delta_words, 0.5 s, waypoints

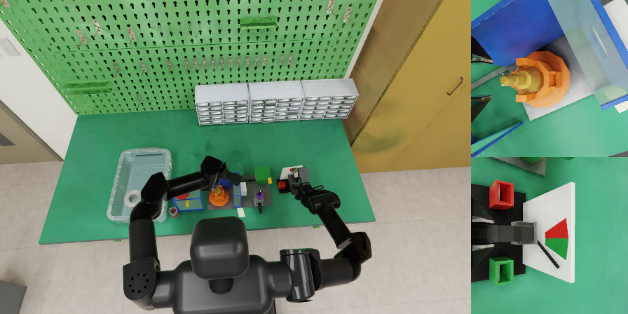R 314 1342 648, -10 76 64, 99 0 15, 19. L -133 1258 623, -15 99 6, -35 0 -94, 34. Camera 1425, -1 85 53, 100 1 0

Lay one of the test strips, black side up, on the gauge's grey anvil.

R left 1 down 14 away 2 tipnear 1 close 15 L right 0 tipaway 0 open 1
